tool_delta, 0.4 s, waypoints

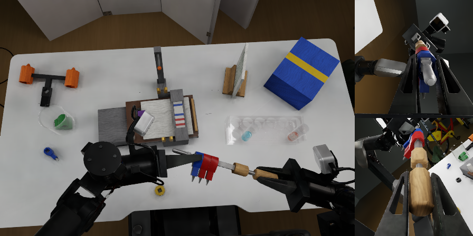R 174 573 56, -95 -19 25, 8 63 77, 22. L 34 548 88, 97 12 19, 15 -98 -13, 21. Camera 895, 0 95 30, 100 0 0

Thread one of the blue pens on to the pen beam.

R499502501500500501478 L500500503500499500479
